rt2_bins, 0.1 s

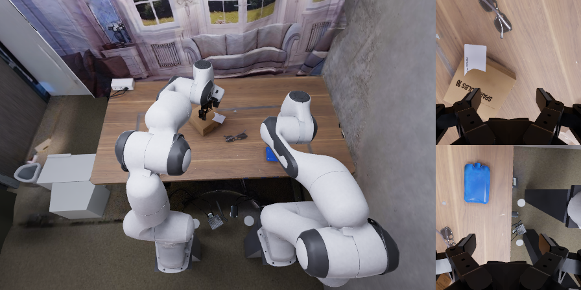R 323 -250 300, -5 2 -100, -100 -1 5, 85. L 578 62 234, 0 -1 -100, -92 40 0, 74. Camera -166 43 1245, 48 -2 -88, -6 -100 0

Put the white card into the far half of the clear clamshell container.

0 128 128 128 128 128 128 0 136 122 122 128 128 126 34
